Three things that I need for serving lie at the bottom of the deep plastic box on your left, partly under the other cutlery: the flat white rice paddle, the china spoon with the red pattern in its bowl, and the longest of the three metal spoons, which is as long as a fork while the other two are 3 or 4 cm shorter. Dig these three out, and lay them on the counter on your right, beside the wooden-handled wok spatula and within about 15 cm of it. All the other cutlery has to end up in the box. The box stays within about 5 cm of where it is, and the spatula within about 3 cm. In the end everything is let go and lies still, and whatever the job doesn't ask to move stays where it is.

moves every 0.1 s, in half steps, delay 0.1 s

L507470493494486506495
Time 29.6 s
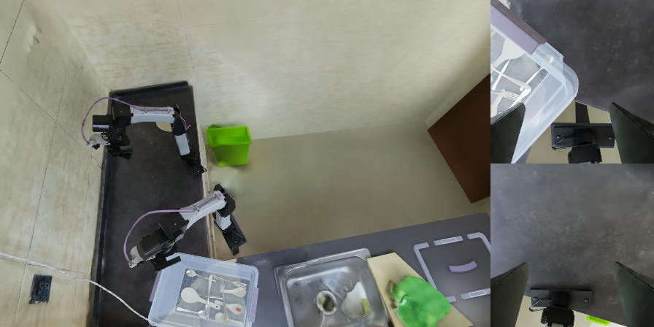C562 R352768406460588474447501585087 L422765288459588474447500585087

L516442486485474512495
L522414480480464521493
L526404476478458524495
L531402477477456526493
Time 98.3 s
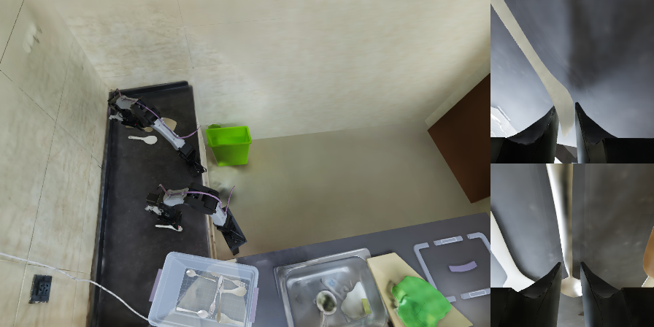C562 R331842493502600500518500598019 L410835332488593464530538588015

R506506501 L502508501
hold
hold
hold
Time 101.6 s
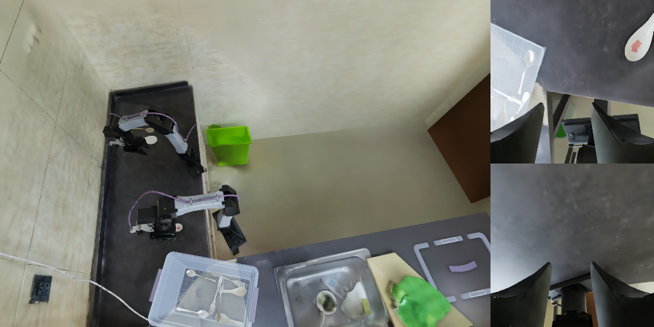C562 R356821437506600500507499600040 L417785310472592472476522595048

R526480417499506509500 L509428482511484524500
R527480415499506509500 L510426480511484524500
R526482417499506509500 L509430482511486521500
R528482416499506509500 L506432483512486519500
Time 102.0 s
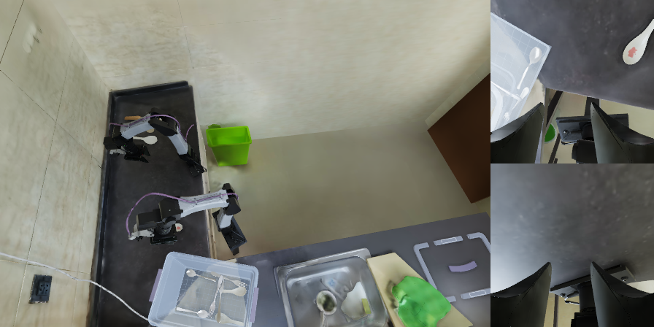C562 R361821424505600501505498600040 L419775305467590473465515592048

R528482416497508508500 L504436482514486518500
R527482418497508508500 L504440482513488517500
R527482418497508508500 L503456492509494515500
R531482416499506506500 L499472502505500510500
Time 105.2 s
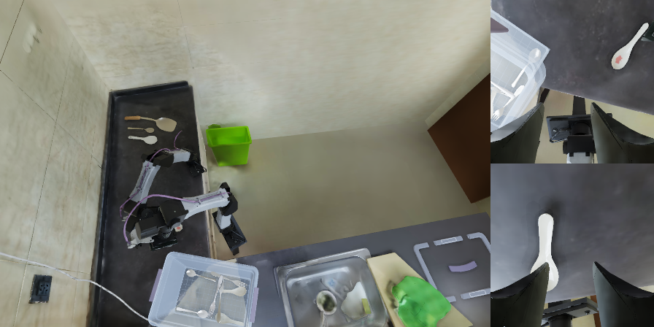C562 R392831342504599509498491600045 L421764301460588477456503590048

R510488469
R510488469
R512490470499500506500
R510490473
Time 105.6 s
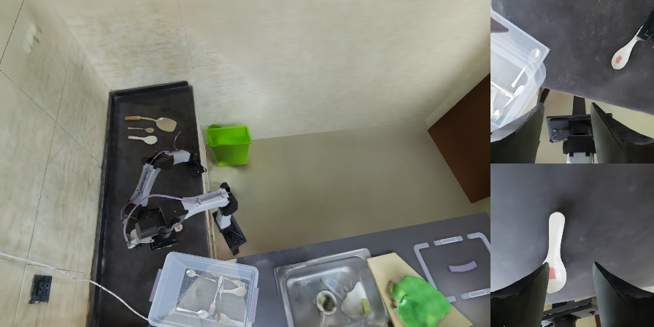C562 R393832339504599510499490600045 L421764301460588477456503590048

R508488479
R503484483
R502484485
R502484485
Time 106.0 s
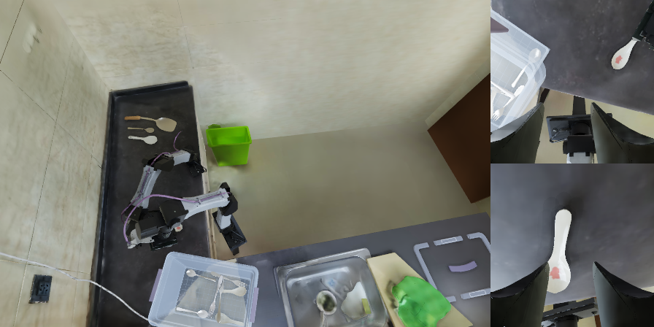C562 R394832337503599510498490599045 L421764301460588477456503590048

R502488489
R499494494
R497498498
hold
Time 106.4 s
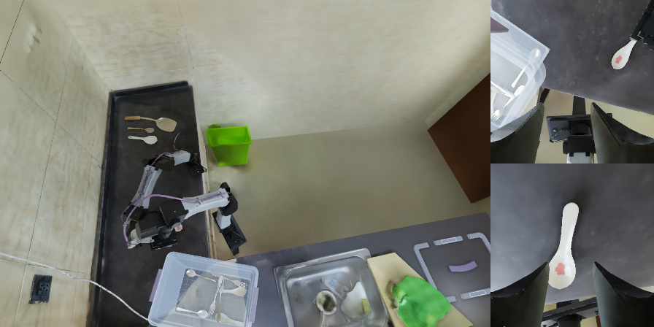C562 R394831336501600509499491600045 L421764301460588477456503590048

hold
hold
hold
R483502497499516497500
R465504495499532497500
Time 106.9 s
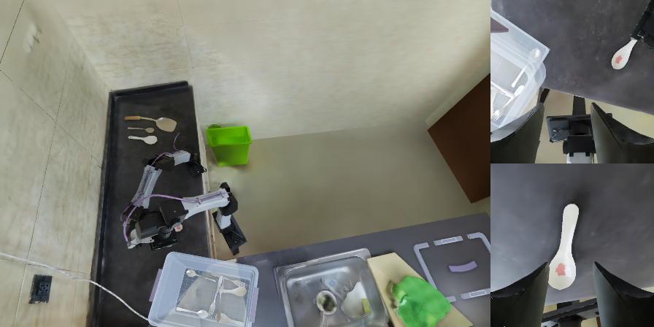C562 R394831335501600509499491600045 L421764301460588477456503590048

R470504495499528497500
R477502500499520497500
R490498501499510497500
R497498498499506497500
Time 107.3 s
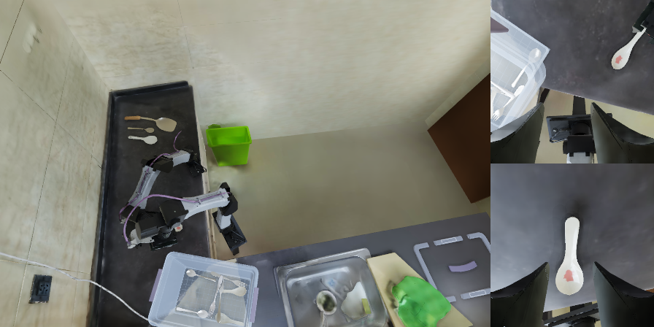C562 R390831335501600509510491599045 L421764301460588477456503590048

R496498500
hold
R500520507
R502542515502502497500
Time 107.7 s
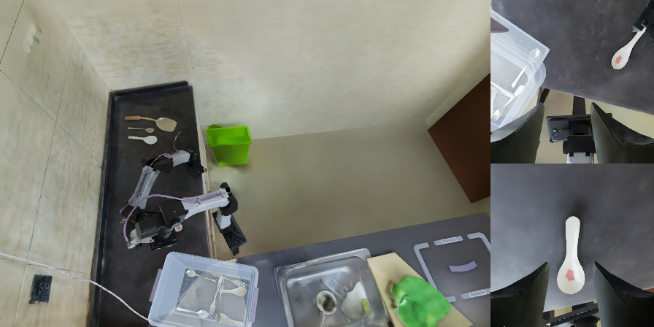C562 R390831335501600509511491599045 L421764301460588477456503590048

R507554523505502496500
R509552527508502495500
R506542520
R506536518
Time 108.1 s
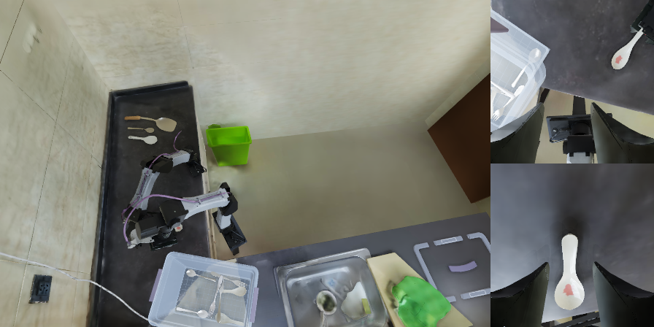C562 R390838336502599510512490599045 L421764301460588477456503590048

R505528515
R503520514502500497500
R500512504498500499500
R499508497496500500500
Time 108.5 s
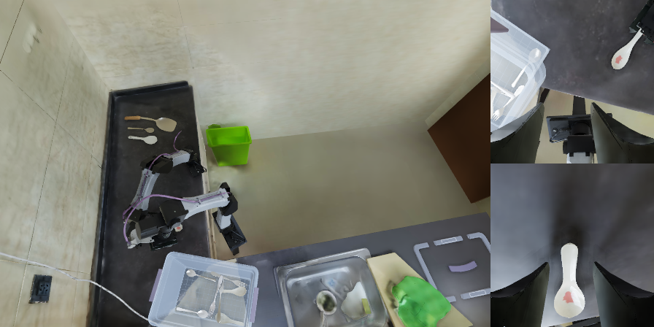C562 R390840336502600510512490599045 L421764301460588477456503590048

R500506500498500499460
R501506506501500498460
R503506507501500498475
R503506507501500498487
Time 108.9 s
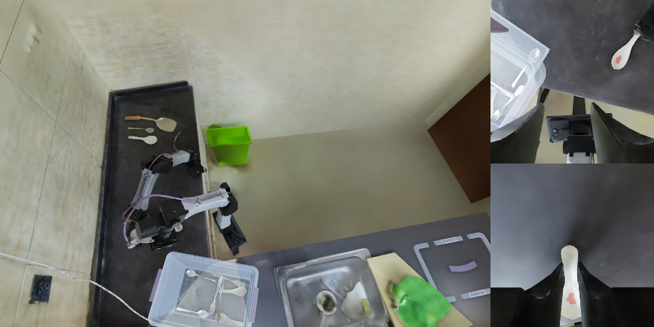C562 R390841335501600508512492599014 L421764301460588477456503590048

R503506507501500498487
R503506507501500498487
R501476506
R501446506
R499418497
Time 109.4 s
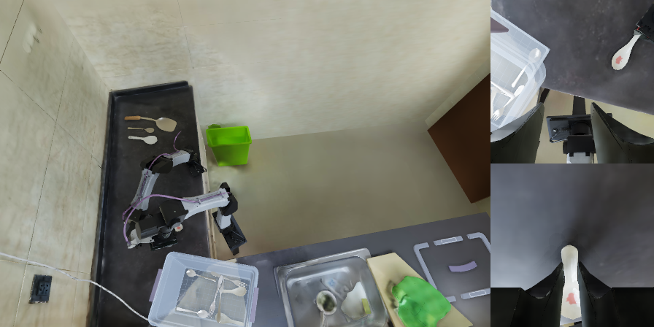C562 R391840337502599510512489599014 L421764301460588477456503590048

R492398479489500503490
R491392476485500505490
R493390481486500503490
R493414484486500503490
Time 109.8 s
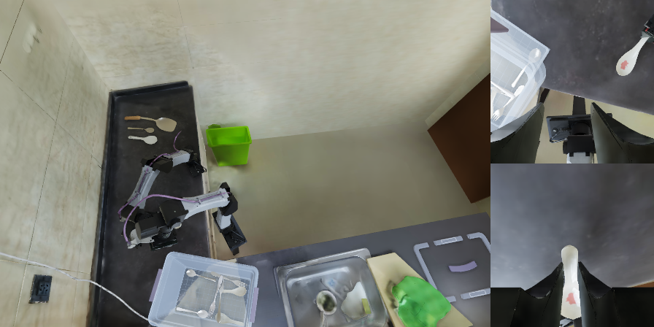C562 R391828337503599513512487598014 L421764301460588477456503590048

R493444484486500503490
R498466492491500504490
R499468494492498502490
R499468494492498502490
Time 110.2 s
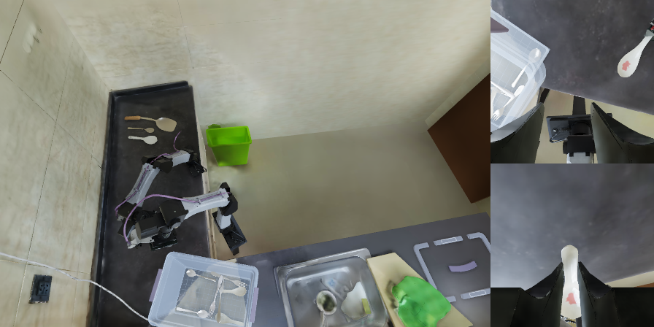C562 R390823335503599510512490599014 L421764301460588477456503590048

R499468494492498502490
R499472494492500502490
R499476494493500503490
R499480497494500501490
